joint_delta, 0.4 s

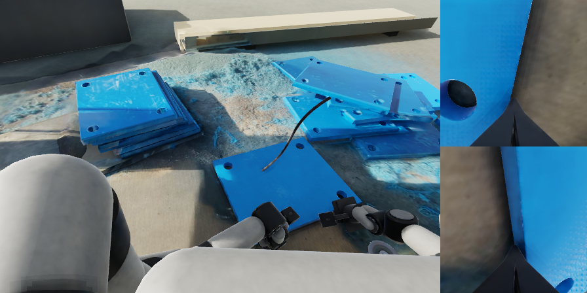R joints 8 55 -14 -89 -49 -11 -32, 436 -357 18, 39 11 -91, 88 23 41, 0. L joints 5 5 -55 -92 -8 71 -4, 335 -100 28, 15 -20 -97, -83 -56 -2, 0. Torso joints 16. Base. Camera 61 60 739, 69 0 -72, 3 -100 3

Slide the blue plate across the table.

R500497500498495497497500 L499499499499499500500500 B500500499
